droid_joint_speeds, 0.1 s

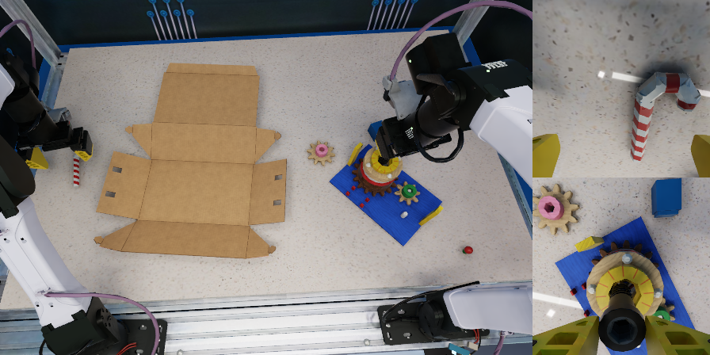R joints 8 85 73 -63 -1 -3, 308 -251 151, 26 6 -97, 23 -97 0, 28. L joints 24 136 115 -81 -4 8, 380 458 36, -22 0 -98, 20 -98 -5, 82. Camera -1 6 696, 42 -1 -91, -5 -100 -1

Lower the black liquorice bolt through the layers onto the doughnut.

[0.02, 0.00, 0.00, 0.00, 0.01, 0.02, 0.75, 0.00, 0.02, 0.02, -0.03, 0.00, 0.00, 0.11]
